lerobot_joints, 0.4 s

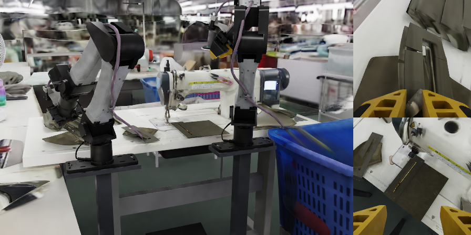R joints -28 60 77 -86 -36 -56, 202 -228 295, 54 38 -75, 57 -82 0, 50. L joints 25 58 17 0 12 -7, 272 319 82, 75 12 -64, 34 -91 22, 13. Camera -964 352 418, 91 -33 -27, -34 -94 0
{"right_j1.pos": -28.5, "right_j2.pos": 59.7, "right_j3.pos": 77.1, "right_j4.pos": -86.4, "right_j5.pos": -36.1, "right_j6.pos": -56.3, "right_grip.pos": 53, "left_j1.pos": 24.9, "left_j2.pos": 58.2, "left_j3.pos": 16.9, "left_j4.pos": 0.1, "left_j5.pos": 12.3, "left_j6.pos": -6.9, "left_grip.pos": 14}

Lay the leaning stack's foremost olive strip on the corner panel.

{"right_j1.pos": -28.5, "right_j2.pos": 59.7, "right_j3.pos": 77.1, "right_j4.pos": -86.4, "right_j5.pos": -36.1, "right_j6.pos": -56.3, "right_grip.pos": 54, "left_j1.pos": 24.8, "left_j2.pos": 63.6, "left_j3.pos": 12.8, "left_j4.pos": 5.8, "left_j5.pos": 13.6, "left_j6.pos": -6.9, "left_grip.pos": 0}
